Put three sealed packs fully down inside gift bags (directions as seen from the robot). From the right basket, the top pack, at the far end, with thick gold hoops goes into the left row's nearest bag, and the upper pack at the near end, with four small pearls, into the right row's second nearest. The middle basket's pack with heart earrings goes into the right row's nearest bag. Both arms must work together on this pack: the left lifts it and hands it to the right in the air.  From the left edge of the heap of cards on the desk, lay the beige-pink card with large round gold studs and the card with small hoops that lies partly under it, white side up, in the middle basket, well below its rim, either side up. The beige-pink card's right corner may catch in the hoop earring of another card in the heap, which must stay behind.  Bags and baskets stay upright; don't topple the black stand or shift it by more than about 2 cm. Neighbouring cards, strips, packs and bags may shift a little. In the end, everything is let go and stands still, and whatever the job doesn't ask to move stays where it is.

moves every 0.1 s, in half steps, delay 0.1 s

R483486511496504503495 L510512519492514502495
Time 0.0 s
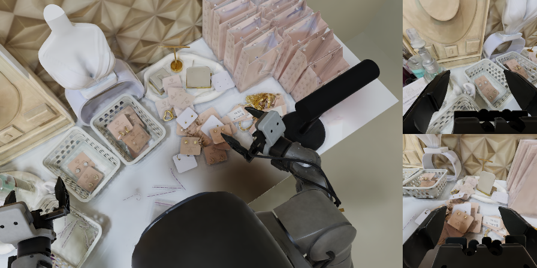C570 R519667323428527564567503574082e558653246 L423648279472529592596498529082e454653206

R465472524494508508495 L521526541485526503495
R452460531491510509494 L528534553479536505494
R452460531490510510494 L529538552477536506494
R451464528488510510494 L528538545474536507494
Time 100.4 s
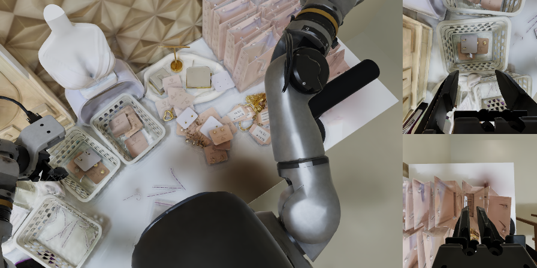C570 R568643358543587524552498415012e532597308 L426657291517597517576498435055e435604243

hold
hold
hold
hold
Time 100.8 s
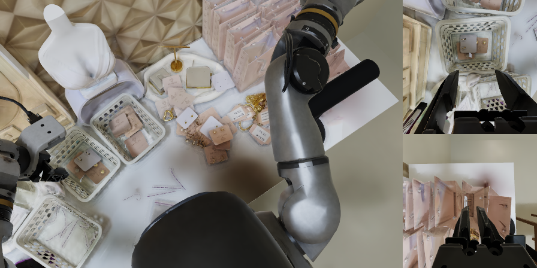C570 R568643358543587524552498415012e532597308 L426657291517597517576498435055e435604243

hold
hold
hold
hold
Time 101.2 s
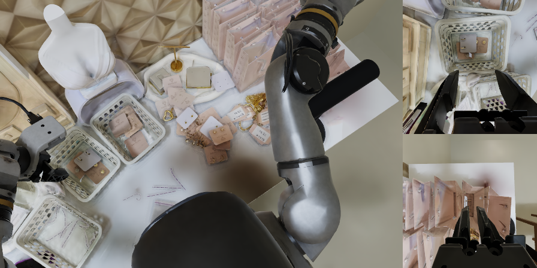C570 R568643358543587524552498415012e532597308 L426657291517597516576497435055e435604243

hold
hold
hold
hold
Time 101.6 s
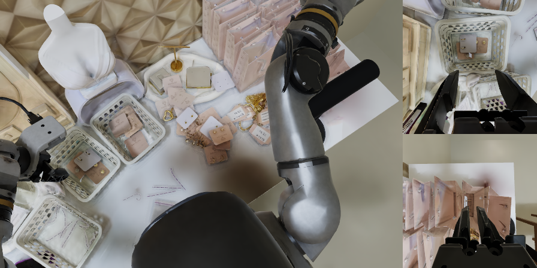C570 R568643358543587524552498415012e532597308 L426657291517597516576497435055e435604243

done
